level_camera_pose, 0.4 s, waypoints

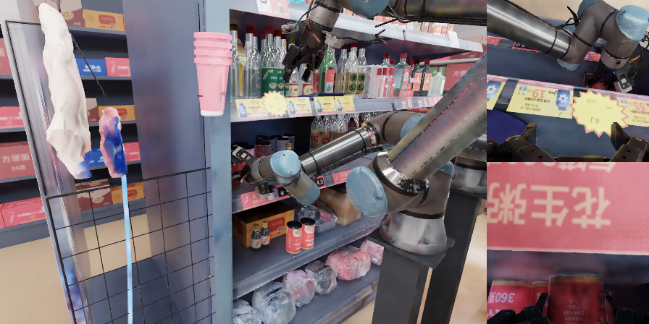R -36 326 933, -52 39 75, -82 0 -57, 65. L 164 -21 876, -31 87 38, -77 1 -64, 88. Camera 702, 0 27 96, 100 1 0
R491582483448539575418500443065 L541495469469587538423501436088

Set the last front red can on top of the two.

R491577483448539576418500443024
